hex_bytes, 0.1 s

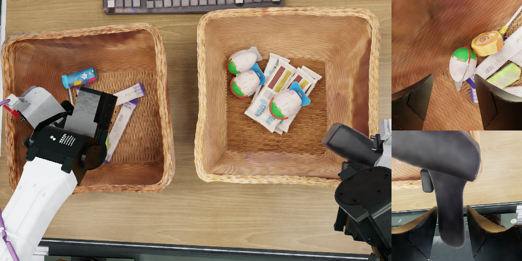R 179 619 -84, 3 92 40, 100 0 -10, 40. L -349 765 -4, -67 72 18, 58 36 73, 57. Camera 855, -11 99 3, 99 11 0

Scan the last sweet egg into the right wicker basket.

800800800800800800FFF7EC8078297F180280C501
